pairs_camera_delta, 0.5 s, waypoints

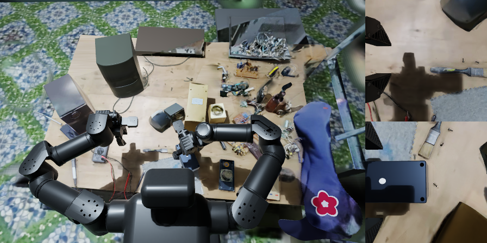R 29 180 1192, 1 41 91, 92 -35 15, 108. L -316 91 1177, 0 41 91, 1 91 -41, 48. Camera 1244, -1 -41 -91

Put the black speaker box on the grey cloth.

R: position x=+0 y=+18 z=+35 rotation rx=+0.0 ry=+0.0 rz=+0.2 | L: position x=-1 y=+0 z=-1 rotation rx=-0.1 ry=-0.1 rz=+0.0
